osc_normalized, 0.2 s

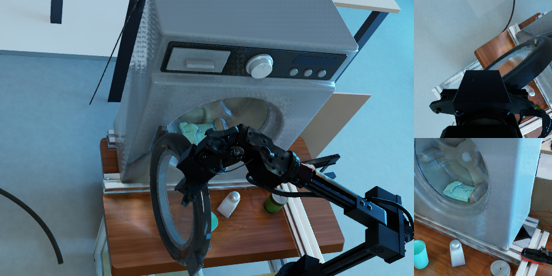R 128 270 331, 11 22 -97, 86 -51 -1, 0. Camera -202 501 937, 54 -37 -76, -21 -93 30

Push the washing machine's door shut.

[0.017, -0.167, -0.004, 0.004, 0.003, -0.108, 1.00]
